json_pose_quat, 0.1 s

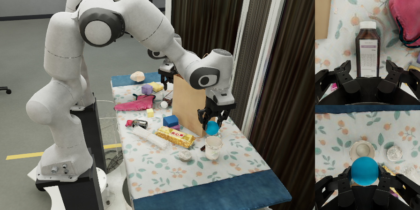R 581 -263 149, 0 -1 -100, -100 -5 0, 51. L 515 188 73, 1 1 -100, -73 69 0, 75. Camera 200 -1069 818, 15 82 -55, 98 -18 0
{"right": {"position": [0.581, -0.263, 0.149], "rotation": [0.004, 0.724, -0.689, 0.002], "gripper": 0.051}, "left": {"position": [0.515, 0.188, 0.073], "rotation": [0.004, -0.396, 0.918, 0.003], "gripper": 0.075}}

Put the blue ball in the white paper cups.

{"right": {"position": [0.594, -0.287, 0.119], "rotation": [-0.005, 0.727, -0.687, 0.003]}, "left": {"position": [0.519, 0.187, 0.039], "rotation": [0.012, -0.394, 0.919, -0.003]}}
